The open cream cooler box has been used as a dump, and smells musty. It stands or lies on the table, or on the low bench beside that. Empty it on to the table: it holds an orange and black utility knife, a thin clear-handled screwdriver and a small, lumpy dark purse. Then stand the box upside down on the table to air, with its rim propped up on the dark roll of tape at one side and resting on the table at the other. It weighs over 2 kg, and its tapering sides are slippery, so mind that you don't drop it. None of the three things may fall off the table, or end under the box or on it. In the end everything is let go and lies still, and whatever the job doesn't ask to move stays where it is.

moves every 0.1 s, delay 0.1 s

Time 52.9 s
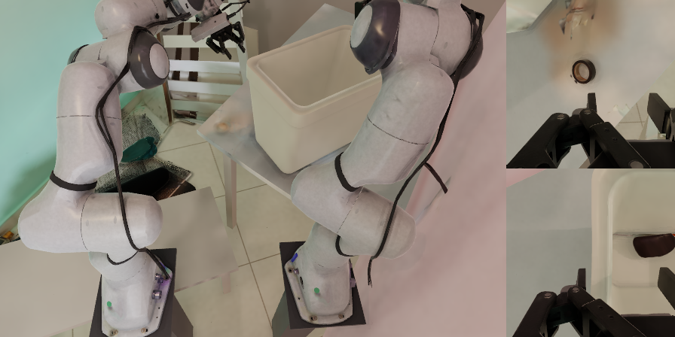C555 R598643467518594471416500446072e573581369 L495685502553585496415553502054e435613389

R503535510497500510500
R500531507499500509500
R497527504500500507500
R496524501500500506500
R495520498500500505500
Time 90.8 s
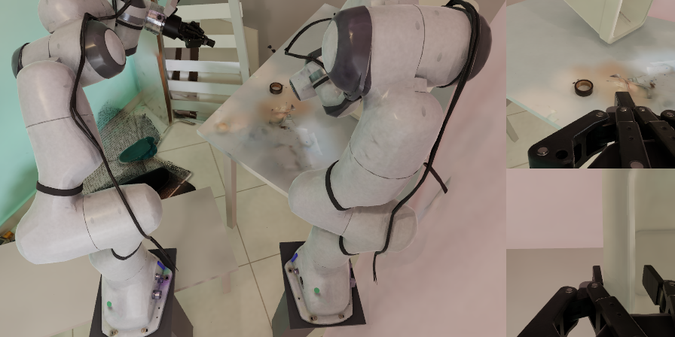C555 R611631456587470539523595522045e554567343 L475671497591542499499500400001e414606384

R469552464496497503490
R470554464496497503490
R471555463496497503490
R469557461497497502490
R475556465496498503490
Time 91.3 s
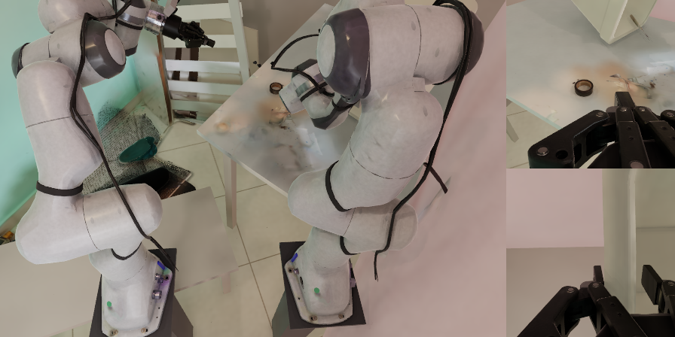C555 R603632449585464538527593527043e552567344 L475671497591542499499500400001e414606384

R475557466496498502490
R477558466497498502490
R477560466497499502490
R478560467497499502490
R481560469497499502490
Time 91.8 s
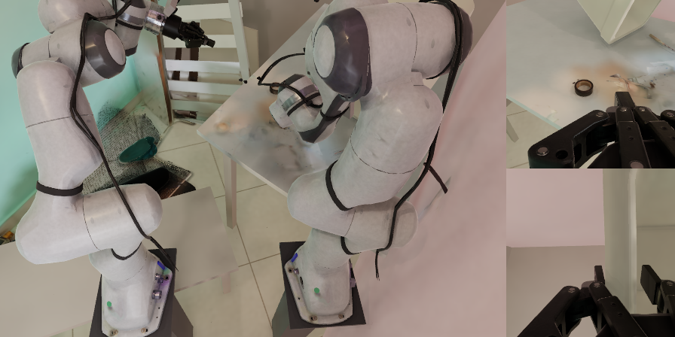C555 R595635442583457536532589532041e551568347 L475671497591542499499500400001e414606384

R488557475495498504490
R491556478494498505490
R494555480494498505490
R494555481494498505490
R494556480494498505490
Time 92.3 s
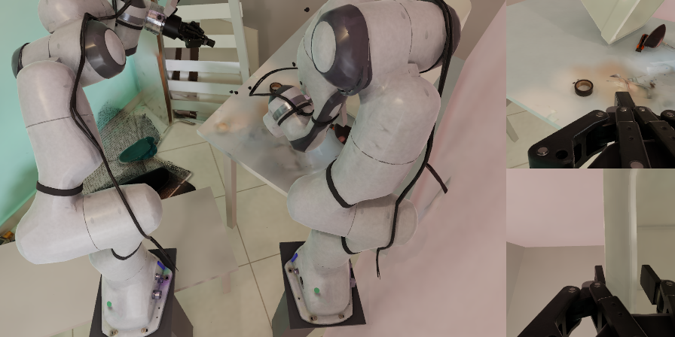C555 R591637438581453535536587535041e551570352 L475671497591542499499500400001e414606384

R494556480494498505490
R495556480494498505490
R497554482493499506490
R499553485493499507490
R502552487492499507490
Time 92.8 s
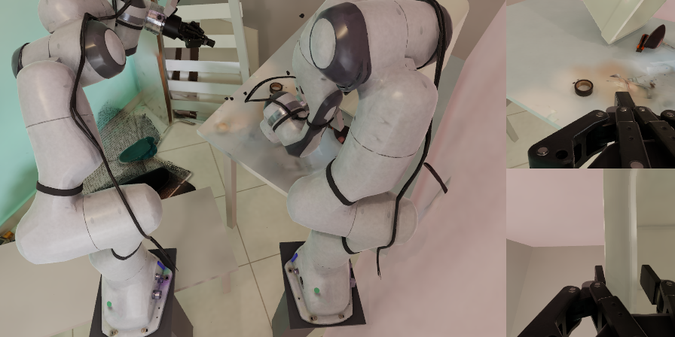C555 R588639435580450534538585537040e551571356 L475671497591542499499500400001e414606384

R503551488492499508490
R504550489492499508490
R504550489492499508490
R504550489492499508490
R504550489492499508490
R504550489492499508490
R504550489492499508490
R504550489492499508490
R511546496490499510490
R518541503488499512490
R526537511485499514490
R533532518483498516490
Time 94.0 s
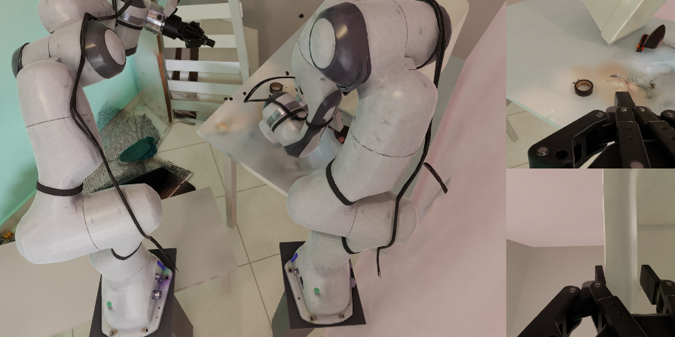C555 R589638437581452534537586536040e551571355 L475671497591542499499500400001e414606384

R500500500500500500490
R500500500500500500490
R494504492
R494504491
R494505491
